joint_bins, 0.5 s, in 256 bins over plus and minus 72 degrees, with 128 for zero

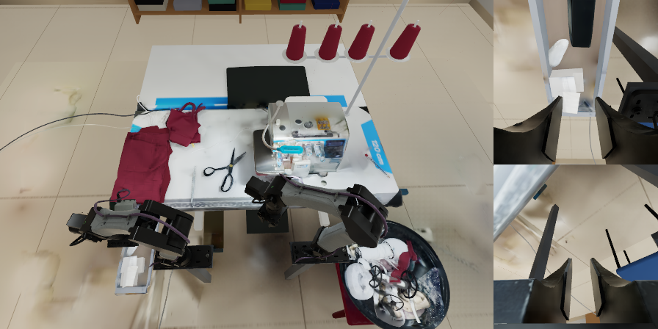R joints 55 82 48 -57 6 95, 109 -62 56, 8 -8 -99, -64 -77 1, 24. L joints 77 73 42 -56 13 76, 49 433 58, 23 0 -97, 0 -100 0, 41. Camera -179 42 971, 51 -3 -86, -4 -100 2

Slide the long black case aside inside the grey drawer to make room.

128 128 128 128 128 128 70 103 145 117 159 139 100 0
